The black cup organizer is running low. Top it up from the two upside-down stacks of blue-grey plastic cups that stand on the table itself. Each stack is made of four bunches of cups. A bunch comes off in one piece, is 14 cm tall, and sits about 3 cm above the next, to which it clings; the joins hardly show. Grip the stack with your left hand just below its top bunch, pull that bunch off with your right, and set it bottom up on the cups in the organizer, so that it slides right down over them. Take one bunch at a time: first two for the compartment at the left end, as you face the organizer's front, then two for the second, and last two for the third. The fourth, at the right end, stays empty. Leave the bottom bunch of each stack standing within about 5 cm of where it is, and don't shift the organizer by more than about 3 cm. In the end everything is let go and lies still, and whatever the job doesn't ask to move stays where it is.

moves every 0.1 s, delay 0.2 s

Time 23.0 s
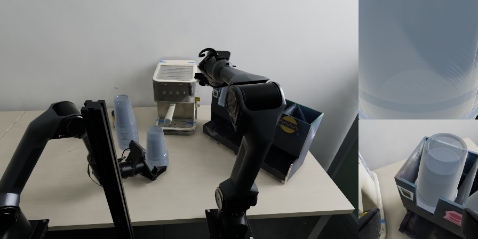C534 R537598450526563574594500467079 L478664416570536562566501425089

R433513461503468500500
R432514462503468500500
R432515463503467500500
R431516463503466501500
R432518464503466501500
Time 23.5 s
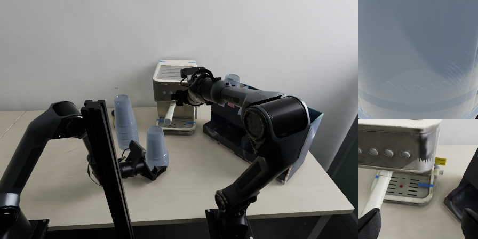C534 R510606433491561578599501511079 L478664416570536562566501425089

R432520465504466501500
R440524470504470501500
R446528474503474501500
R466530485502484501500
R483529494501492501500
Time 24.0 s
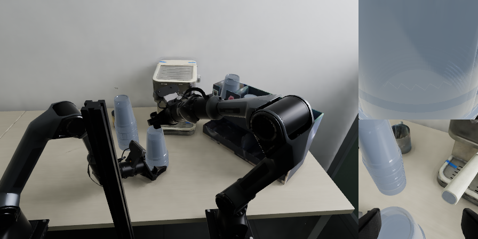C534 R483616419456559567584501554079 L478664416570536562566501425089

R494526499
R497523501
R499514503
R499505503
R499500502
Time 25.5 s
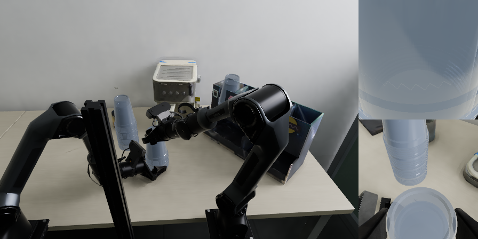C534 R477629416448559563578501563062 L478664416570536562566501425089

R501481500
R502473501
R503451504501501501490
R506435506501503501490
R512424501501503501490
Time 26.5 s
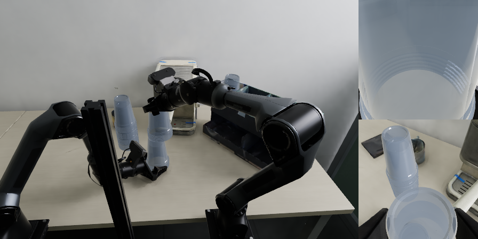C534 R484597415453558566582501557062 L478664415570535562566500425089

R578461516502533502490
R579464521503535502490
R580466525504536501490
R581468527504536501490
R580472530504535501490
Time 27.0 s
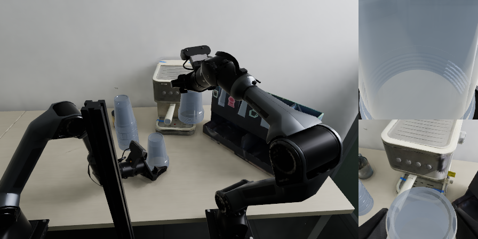C534 R513581421484556581598501519062 L478664415570536562566500425089

R579476532503534501490
R578479534503532500490
R578480535503530500490
R575484534504527500490
R573487533504525499490
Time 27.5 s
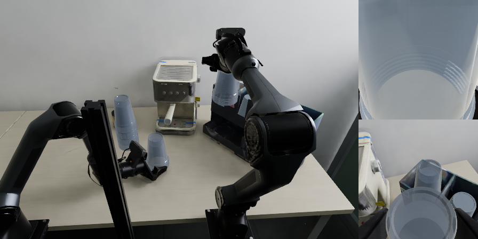C534 R545572434523553582596501473062 L478664415570536562566500425089

R557494527503519499490
R542497521503513499490
R522497512503507499490
R511494506504503500490
R505491502504502500490
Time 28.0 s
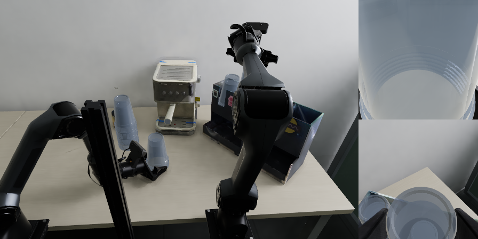C534 R568572446545552572585500447062 L478664415570536562566500425089

R503490501504501500490
R503491501503501500490
R503491501
R502493500
R501496500
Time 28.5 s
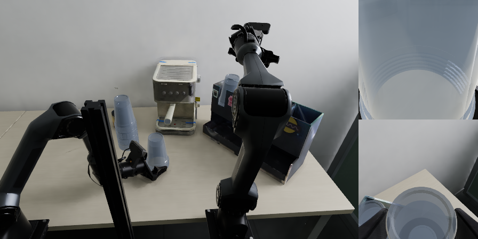C534 R570571447546551572584501446062 L478664415570536562566500425089

R501498500
hold
hold
hold
hold
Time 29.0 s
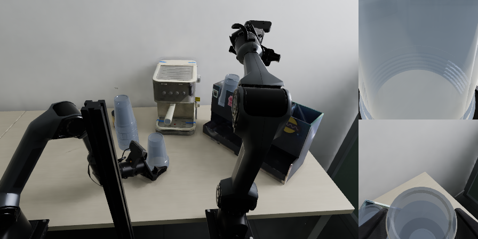C534 R570570447547550573584502445062 L478664415570536562566500425089

R499502502502500499490 L500500500500500500514
R498505503503500498490 L500500500500500500511
R498512503 L497498497499501500509
R497518500 L494497495
R495520498 L487494488
R494520497 L483489483499501501500
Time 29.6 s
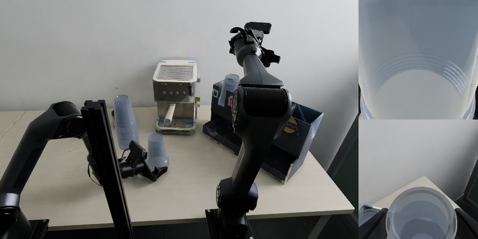C534 R571572448548547574583502444062 L477665415570536562566501425098

R499524501498499501490 L480485480
R504528506496499503490 L479482479500501500500
R506538511494499504490 L480482480500501500500
R509549512492499505490 L480483480
R505557509492499504490 L485486484500501500500
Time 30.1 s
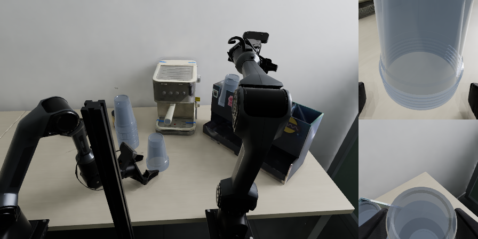C534 R571579449547548574583503445062 L469662409568540561566501425098

R502558505493499503490 L489488488
R499549502495500503490 L495491493
R499539500497500502490 L498494496
R499529499497500502490 L500495498
R500524499 L501494498
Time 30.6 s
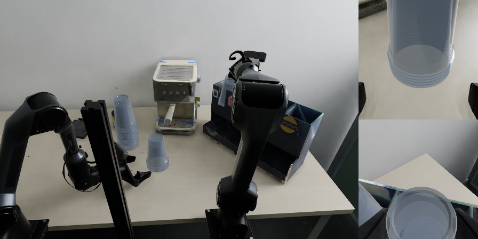C534 R573598452544556570584502445062 L463659404568542561566501425098

R500517498 L501494498
R499513498 L502494498
R500510497 L502496498
R500508497 L501497499
R499509497
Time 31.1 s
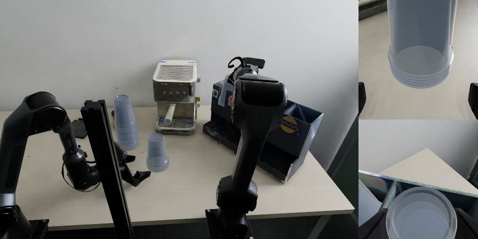C534 R573603453544556570584503446062 L463658404568541561566501425098

R499509497
R499507497
R500504498
R500502499
hold
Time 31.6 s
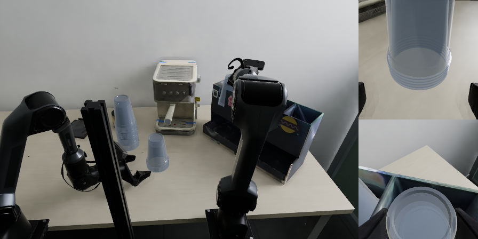C534 R573605452544557569584502445062 L463657403569540560566501425098

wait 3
R500500500500500500518 L494495503499498500500
R500500500500501500518 L488490507499496500500
R496492494500500500515 L473483517499491500500
R492485489 L461480524498488501500
R474478482500495500500 L451479533497484502500
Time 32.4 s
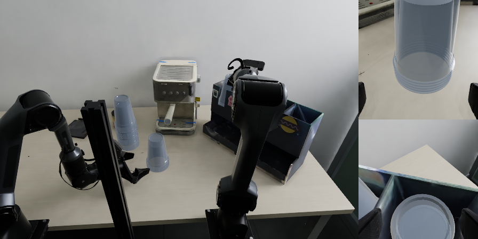C534 R573605452544558569584502445078 L461654405568539563568501426098

R456473478500490500500 L446481539497482502500
R436478480500482500500 L449484542497482502500
R425484484499477500500 L453485542497483502500
R419490488499474499500 L466487535497487502500
R417492490499472499500 L477487528498490501500
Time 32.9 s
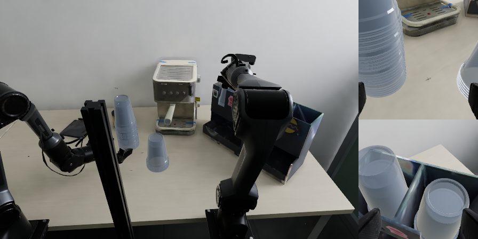C534 R558597446534558574590502457078 L441645419551541576583500444098

R418493491500472500500 L489493516499495500500
R418493491500471500500 L496497509
R417493493501471500500 L500498505
R415491494502471500500 L501498504
R414489496503472501500 L501499504
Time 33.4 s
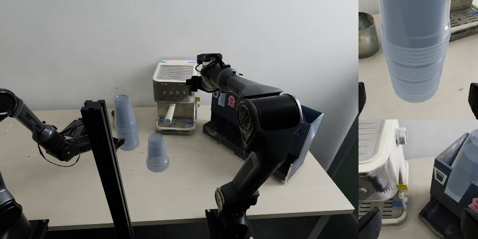C534 R524596443504560580600500494078 L433641427542542580588501453098

R414490497502472501500 L501499504
R414491498502473502500 L501499504
R414492498502474502500 L501500502
R414493498503475502500
R413493497503476502500
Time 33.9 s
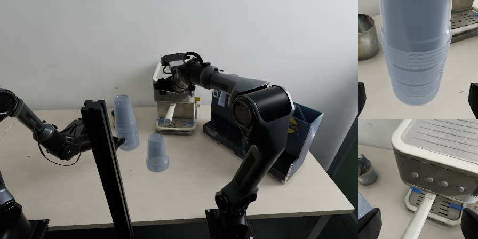C534 R490595440473560575594500533078 L433641428542542580588500453098

R417496497503478502500
R421497498502480502500
R439501499502485502500
R456503500502490502500
R476500500502495502500
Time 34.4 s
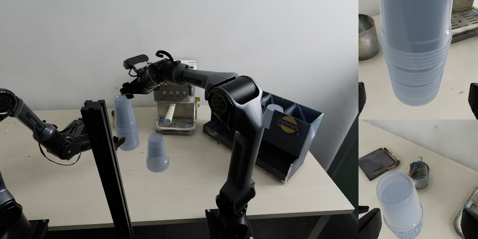C534 R457598439451560563579500561078 L433641428542542580588500453098

R487495501502497502500
R493491501502499503500
R495489501503499503500
R495490501502499503500
R495490501502500503500
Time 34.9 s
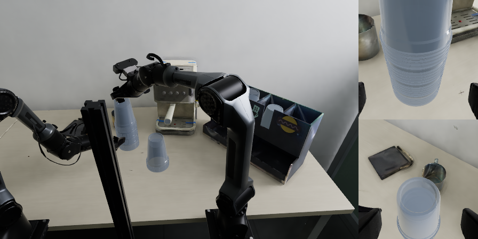C534 R450601439448561560575500566078 L433641428542542580588500453098

R496492501502500502500
R498494501
R499497500
hold
hold
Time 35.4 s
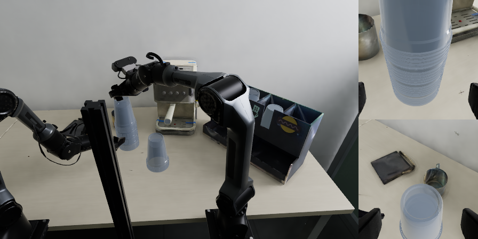C534 R448598439446559560575500566078 L433641428542542580588500453098

hold
R498503503 L502502505
R496506506 L505505510501500499500
R492513511 L511509520503500498500
R489520515 L515511528506500497500
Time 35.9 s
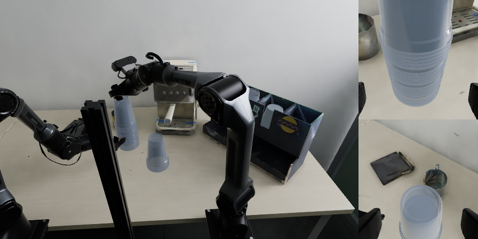C534 R448598439446558561575500566078 L434642429542542580588500453098

R489523515 L517509530507500496500
R490523514 L515507529507500496500
R492521511 L513505525506499497500
R494519510 L512505523506499497500
R495517508 L510504519505500498500
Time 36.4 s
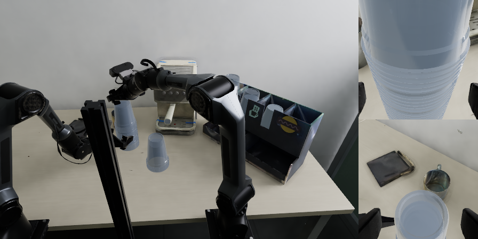C534 R444606444446559561575500566078 L439648439543538582588500453098

R497516507 L508503517505500498500
R499511505 L505499511504500498500
R501507503 L503497506503500499500
R502505501 L501495502
R502504501 L501495501
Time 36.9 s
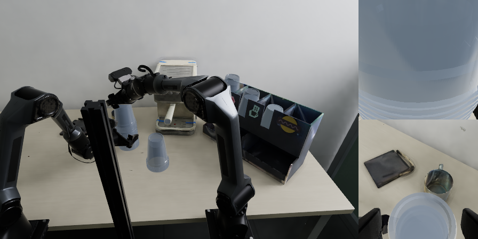C534 R442611447446558561575500566078 L443651446544533583589500453098

R502504501 L500496501
R502505501 L500496501
R502504501 L500496501
R502503500 L500497500
R502502500
R501502499
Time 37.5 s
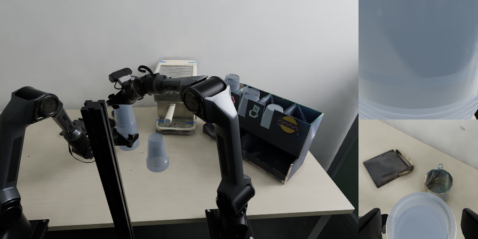C534 R442611447446558561575500566078 L443650446544532584588500453098

hold
hold
hold
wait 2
R500500500500500500460 L500500500500500500460
R500500500500500500460 L500500500500500500460
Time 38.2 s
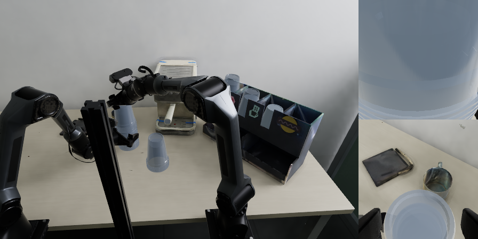C534 R442612447446559561575500566078 L443650446544532584588500453098

R500499500500500500460 L500500500500500500460
R500500500500500500460 L500500500500500500460
R501495500500500500460 L500500500500500500460
R501490501500500500460
R502481501
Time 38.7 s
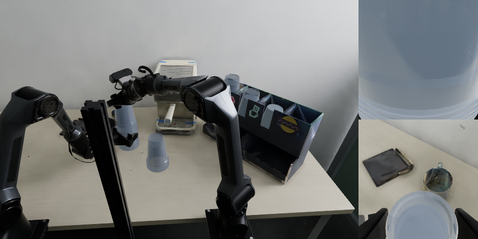C534 R442612447446559561575500566064 L443650446544532584588500453091

R502472502
R503450504501501501490
R504428507502501502490
R508407506504502503490 L498505499
R512398503505503504490 L498506499
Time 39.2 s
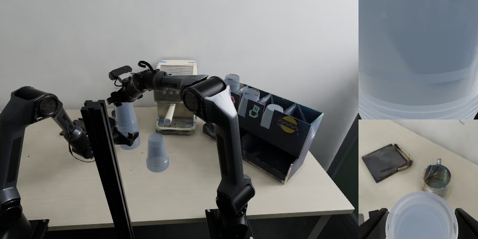C534 R443608447449563558575500566064 L444648446545530584588500453091

R533416493503506502490 L500502499
R553436487502509501490
R571456487501514500490
R579465490502517501490
R583476492502520501490
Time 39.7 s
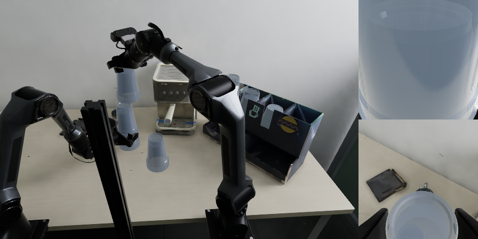C534 R453575447451558565580501560064 L443650446545531584588500453091

R585483493502521500490
R586487494502523500490
R587488495502524500490
R587490496502526500490
R588492496502527500490
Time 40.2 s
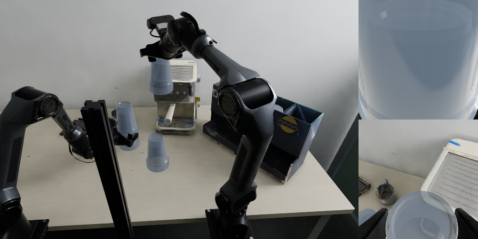C534 R486566444470556577593501536064 L443650446545531584588500453091

R588495497502528500490
R588496497503528500490
R588498498503529500490
R588499499503530499490
R587499501503530499490
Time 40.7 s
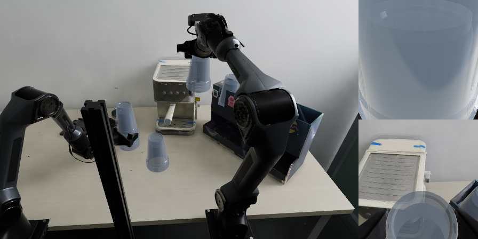C534 R522565444501554584600501498064 L443650446545531584588500453091

R587500501503529499490
R582503505503527499490
R578508510502525498490
R560510514501518498490
R544508514502513498490
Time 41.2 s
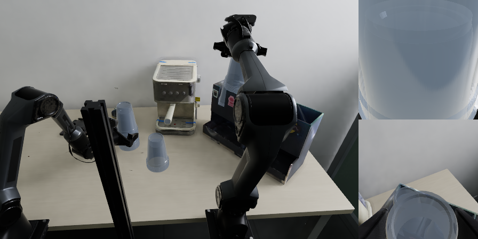C534 R557566444536552578591501458064 L443650446545531584588500453091

R523500510503506499490
R510494506503503499490
R504492504503501499490
R502492503
R502492502
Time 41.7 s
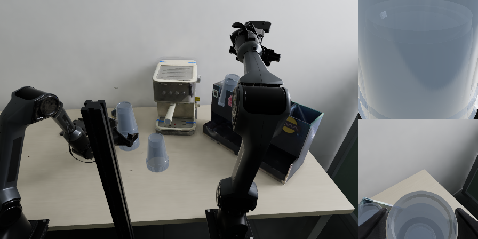C534 R571571448547552572584500445064 L443650446545531584588500453091

R502492502
R502494502
R501496501
hold
hold
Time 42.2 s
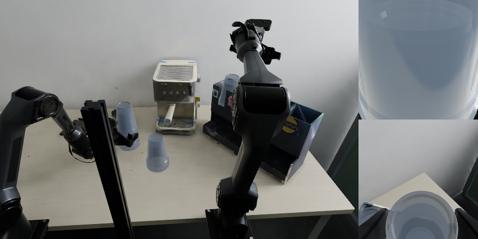C534 R571569448547550572584501445064 L443650446545531584588500453091

hold
hold
R501504499 L500500500500500500514
R501508499 L500500500500500500509
R500514499 L500502500500500500508
R499519498 L500504500
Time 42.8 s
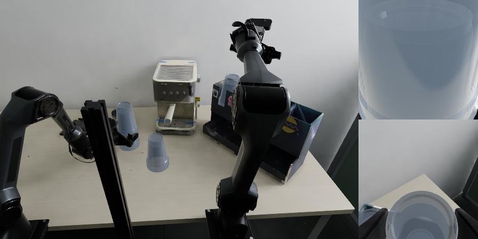C534 R571569449548549573583501445064 L443650446545531584588500453094

R498520496 L499509501
R497519495 L499512501
R502524500498500502490 L500514501
R506530507495499503490 L500513501
R509541510493499504490 L500510502
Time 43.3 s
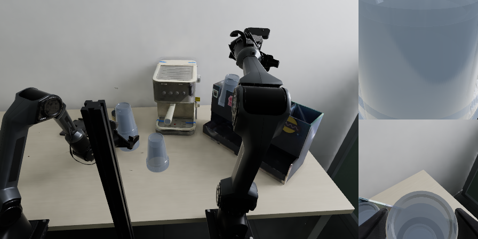C534 R572576449548550572583500445064 L443653446545532584588500453098

R509554512492499505490 L500507503
R505554508493499504490 L501504503
R502548504494499503490 L501503504
R499534500496500503490 L501500504
R498525499497500502490 L501498505
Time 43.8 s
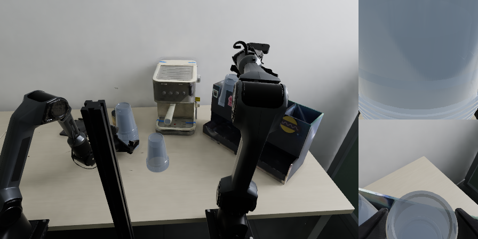C534 R575592453545557569584501445064 L443658445544533583588500453098

R499516498 L501496505
R499511498 L501496505
R499507497 L501496505
R499506497 L501496505
R499506497 L501497504
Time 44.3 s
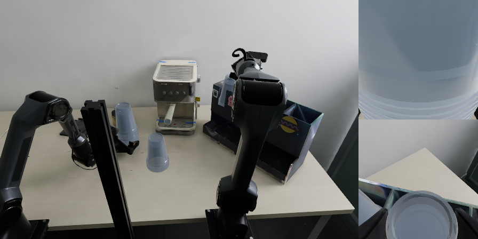C534 R575598453544559568584501445064 L443659445544533583588500453098

R499507497 L501499502
R499505497
R499503498
R500502499
R500502499
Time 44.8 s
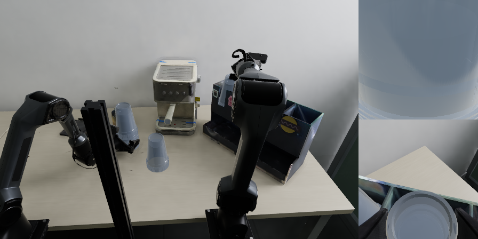C534 R574600453543560567584501445064 L443658446544532584588500453098

R500502499
R500502499
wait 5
R500501499499500500517 L500500500500499500460
R500501499499500500517 L500500500500499500460
R496493493499500500514 L499500500500499500460
R493482489 L499500500500500500460
R474477480501495500500 L499500500500500500460
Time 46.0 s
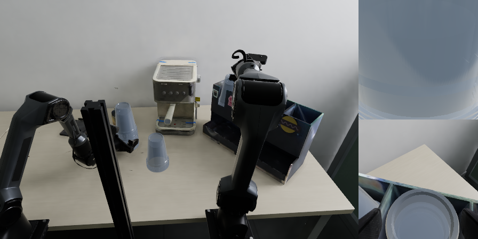C534 R574601452543561566584500445078 L443658446544531584589500454089

R455474475502490500500
R435481478502482500500
R424489484502477500500
R418496491501473500500
R416499495502471500500
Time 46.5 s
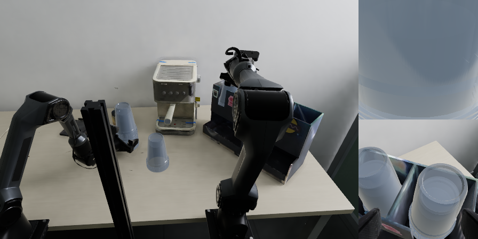C534 R560595444535561571589500455079 L443658446544531584589500454089

R414499499503471500500
R413498501504470500500
R413498503504471501500
R414499504503471501500
R413502505503472501500
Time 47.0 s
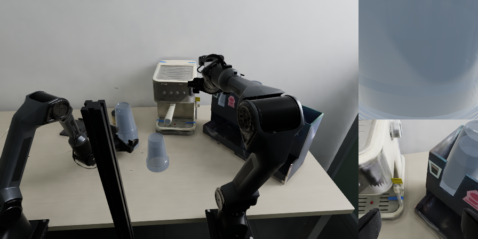C534 R526597441506562578600500493079 L443658446544531584589500454088

R412503506503473501500
R412499508504474502500
R412498509504475503500
R412499509504476503500
R412500509504478503500
